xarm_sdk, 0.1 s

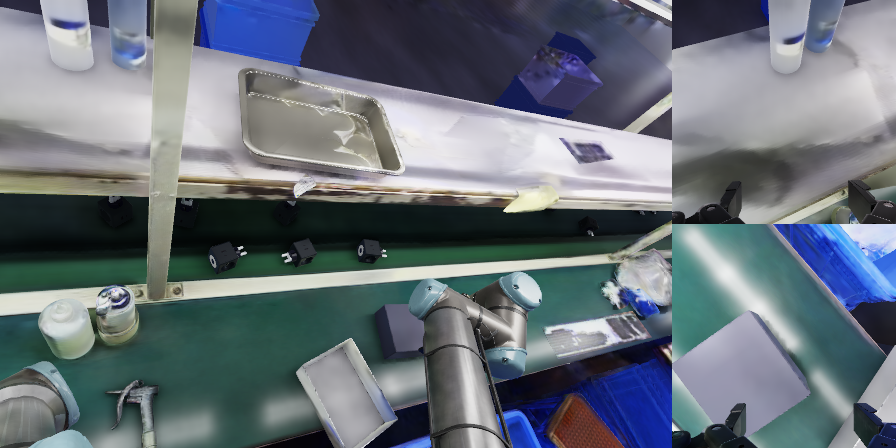R 385 -547 175, 5 4 -100, -93 36 -3, 87. L 376 360 564, 47 -3 -88, -2 -100 3, 88. Camera -3 -12 949, 62 -26 -74, 6 -92 38
right.set_servo_cartesian([384.6, -546.6, 175.3, -178.2, 3.3, -111.2])
right.set_gripper_position(842)
left.set_servo_cartesian([376.1, 359.6, 563.6, 178.3, -27.9, -0.3])
left.set_gripper_position(849)

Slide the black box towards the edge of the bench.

right.set_servo_cartesian([476.3, -555.2, 173.6, -179.7, 0.6, -140.8])
right.set_gripper_position(849)
left.set_gripper_position(850)
